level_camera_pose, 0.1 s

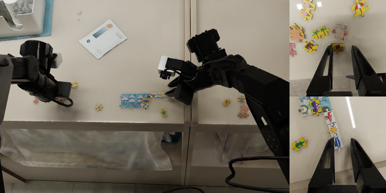R 1 838 435, -62 77 18, 28 0 96, 20. L -308 839 425, 4 98 19, 99 -1 -15, 23. Camera 862, -8 89 44, 100 8 0
R500710359438577518528500596020 L423710356504598519599499485023

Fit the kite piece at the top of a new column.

R500710359438577518528500596019 L422710356504598519599499485023
